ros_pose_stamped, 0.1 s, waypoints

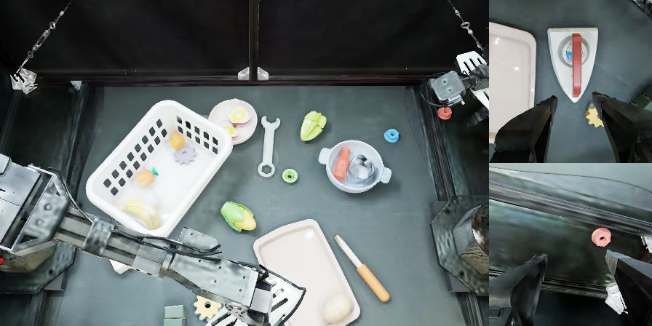R 278 -458 99, 1 0 -100, 96 28 1, 61. L -161 3 103, -13 -7 -99, -54 84 2, 36. Camera -222 7 851, 44 1 -90, 1 -100 -1
right_pose: {position: {x: 0.2777, y: -0.4578, z: 0.0987}, orientation: {x: 0.601, y: 0.799, z: 0.005, w: 0.006}}
right_gripper: {position: 0.0614}
left_pose: {position: {x: -0.1609, y: 0.0030, z: 0.1032}, orientation: {x: 0.282, y: -0.956, z: 0.014, w: 0.075}}
left_gripper: {position: 0.0364}

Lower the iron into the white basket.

right_pose: {position: {x: 0.2786, y: -0.4598, z: 0.0974}, orientation: {x: 0.602, y: 0.798, z: 0.007, w: 0.007}}
left_pose: {position: {x: -0.1673, y: 0.0010, z: 0.1114}, orientation: {x: 0.276, y: -0.957, z: 0.024, w: 0.084}}
left_gripper: {position: 0.0359}
